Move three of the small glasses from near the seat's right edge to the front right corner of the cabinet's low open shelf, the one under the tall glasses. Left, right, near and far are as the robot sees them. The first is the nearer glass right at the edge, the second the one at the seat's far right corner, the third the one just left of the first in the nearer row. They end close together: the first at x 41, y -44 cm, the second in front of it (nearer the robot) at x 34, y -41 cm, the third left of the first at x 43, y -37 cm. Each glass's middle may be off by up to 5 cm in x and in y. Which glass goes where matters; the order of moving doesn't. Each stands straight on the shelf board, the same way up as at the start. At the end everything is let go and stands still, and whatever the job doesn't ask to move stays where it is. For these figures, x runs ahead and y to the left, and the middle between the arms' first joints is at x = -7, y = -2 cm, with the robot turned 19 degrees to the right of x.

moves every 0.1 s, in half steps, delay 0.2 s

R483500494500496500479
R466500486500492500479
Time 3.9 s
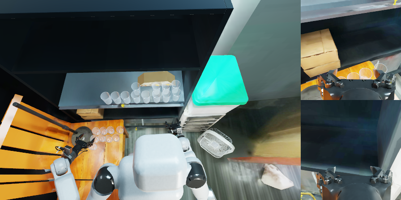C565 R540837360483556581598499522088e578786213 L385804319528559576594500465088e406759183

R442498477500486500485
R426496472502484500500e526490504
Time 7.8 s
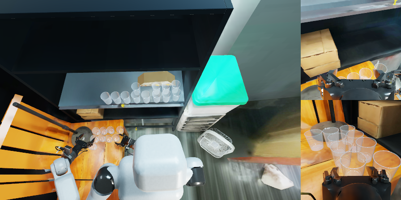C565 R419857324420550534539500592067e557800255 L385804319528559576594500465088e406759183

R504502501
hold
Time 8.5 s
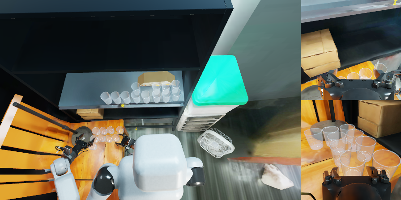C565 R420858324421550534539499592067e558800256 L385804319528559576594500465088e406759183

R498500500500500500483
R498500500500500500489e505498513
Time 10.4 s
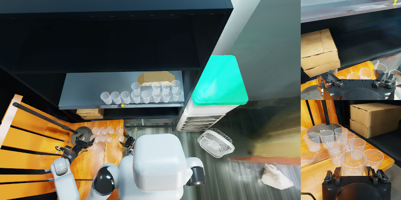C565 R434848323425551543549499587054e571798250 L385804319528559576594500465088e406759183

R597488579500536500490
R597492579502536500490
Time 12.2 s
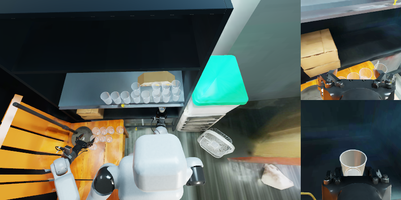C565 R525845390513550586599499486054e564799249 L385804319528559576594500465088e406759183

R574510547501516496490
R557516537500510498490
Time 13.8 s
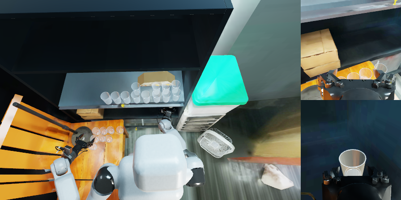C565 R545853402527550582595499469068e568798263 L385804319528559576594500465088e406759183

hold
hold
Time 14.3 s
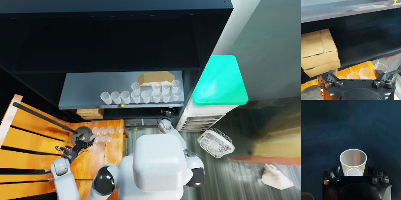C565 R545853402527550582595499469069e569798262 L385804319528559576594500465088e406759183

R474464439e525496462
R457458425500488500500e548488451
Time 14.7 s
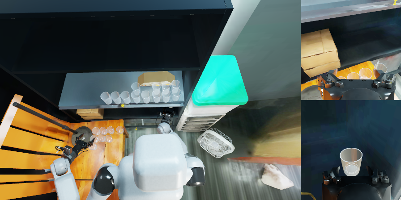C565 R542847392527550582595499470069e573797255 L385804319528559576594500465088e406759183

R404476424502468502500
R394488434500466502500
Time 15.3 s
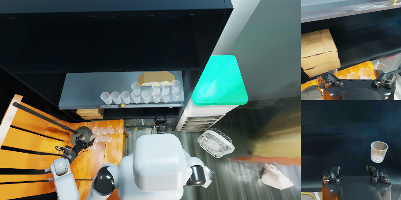C565 R515841370498550587600499503069e584793245 L385804319528559576594500465088e406759183

R395502436498462502500
R397502438500462500500
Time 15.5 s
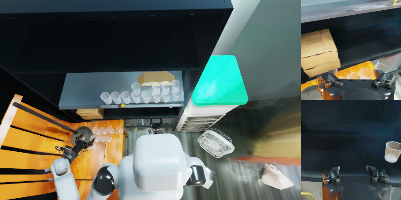C565 R504840364487550586599499516069e585792244 L385804319528559576594500465088e406759183

R395504438500462500500
R395506438500462500500
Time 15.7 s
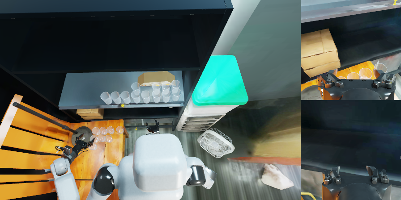C565 R494841358475550583596499529069e586791244 L385804319528559576594500465088e406759183

R397506438500462500500
R399512437498462500500
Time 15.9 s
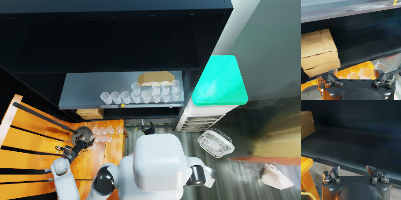C565 R483841351464550579591499542069e587791246 L385804319528559576594500465088e406759183

R401512439498462498500
R400512441500462498500
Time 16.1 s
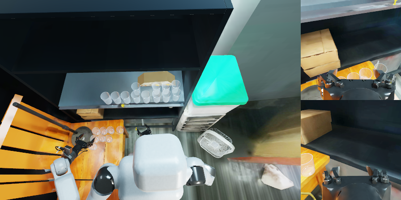C565 R472841345453550573584500554069e587791249 L385804319528559576594500465088e406759183

R396512440500464500500e471512529
R399516439498466500500e463514527
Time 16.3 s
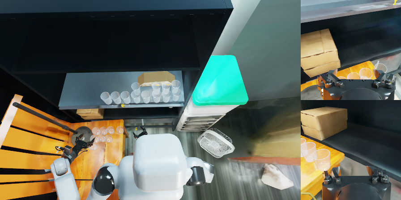C565 R462842339444550566575499566069e586792252 L385804319528559576594500465088e406759183

R399516437498466500500
R402516442500468498500
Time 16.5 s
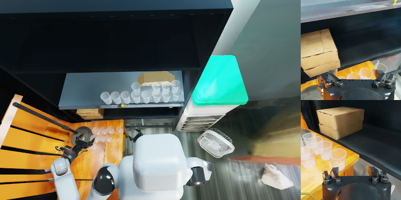C565 R451843333435550558566499575069e583793256 L385804319528559576594500465088e406759183

R404518442500470498500
R417514449500474500500
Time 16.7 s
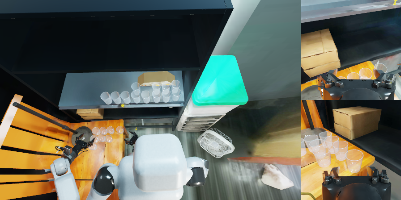C565 R440844327429550550557499582069e579795259 L385804319528559576594500465088e406759183

R433514459500480500500
R451512471500486498500
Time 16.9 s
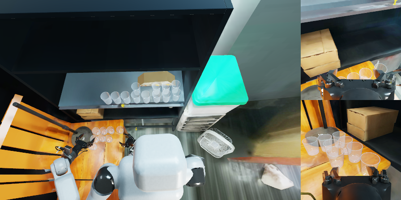C565 R431845321424550542548499588069e574796263 L385804319528559576594500465088e406759183

R462508475498490498500
R482506488
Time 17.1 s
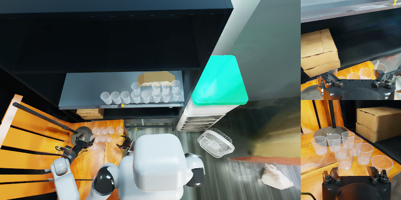C565 R425846317422550537542499591069e571797266 L385804319528559576594500465088e406759183

R495504495
R501506496
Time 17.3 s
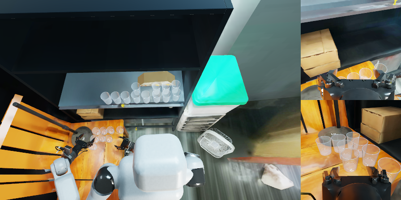C565 R421846316421550535540499592069e569797267 L385804319528559576594500465088e406759183

R499504496
R499504496
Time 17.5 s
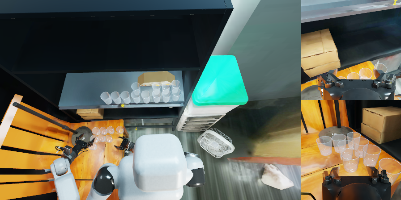C565 R421847315421550535540499592069e568797267 L385804319528559576594500465088e406759183

R499502496
hold
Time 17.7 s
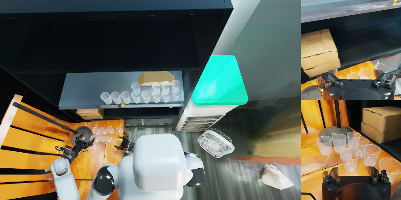C565 R421847315421550535539499592069e568797267 L385804319528559576594500465088e406759183

hold
hold
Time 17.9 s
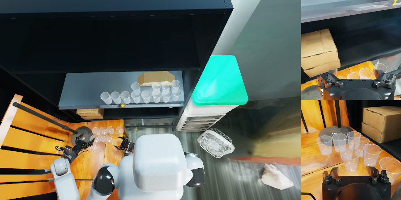C565 R421847315421551534539499592069e568797267 L385804319528559576594500465088e406759183

R489508504
R478514507
R464522515
R457530519
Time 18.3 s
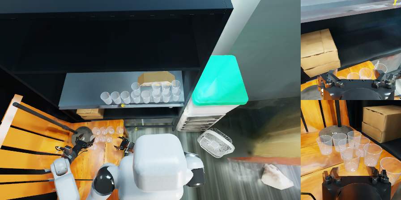C565 R420848315421551534539499592069e566798267 L385804319528559576594500465088e406759183

R453534520
R455536521
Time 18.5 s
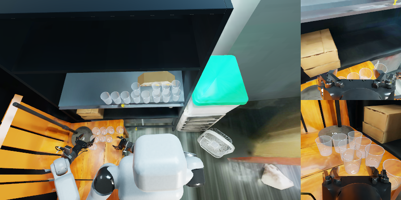C565 R415850317421550534539499592069e562798268 L385804319528559576594500465088e406759183

R463530519e459496530
R472526516e469494530
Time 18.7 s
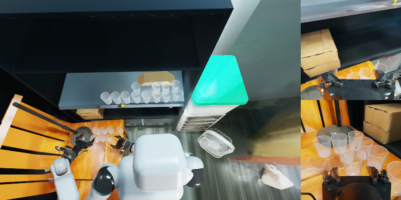C565 R410853319421550534539500592069e557798270 L385804319528559576594500465088e406759183

R481520512
R486514507
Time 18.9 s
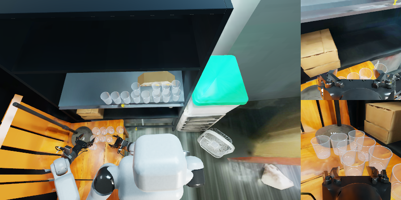C565 R406856320421550534539500592069e552798273 L385804319528559576594500465088e406759183

R495508505
hold
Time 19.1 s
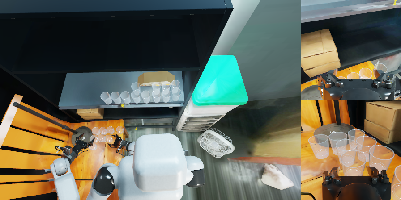C565 R404857321421551534539499592069e550798274 L385804319528559576594500465088e406759183

hold
hold
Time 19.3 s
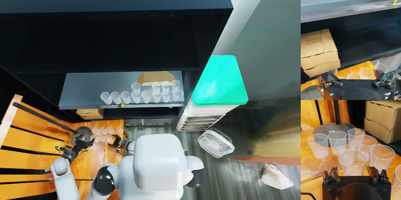C565 R404858322421551534539499592069e549798275 L385804319528559576594500465088e406759183

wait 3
R500500500500500502473
R498500500500500500473
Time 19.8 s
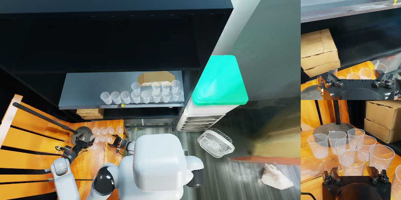C565 R404858322421551534539499592069e549798275 L385804319528559576594500465088e406759183

R500502500500500500481
R500502500500500500489
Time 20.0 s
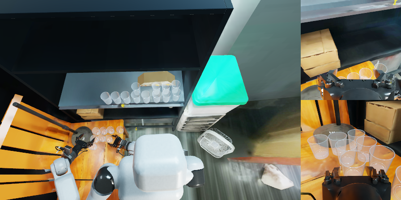C565 R404858322420550534539499592058e549798275 L385804319528559576594500465088e406759183

R502502500500500500489
R502500500500500500489
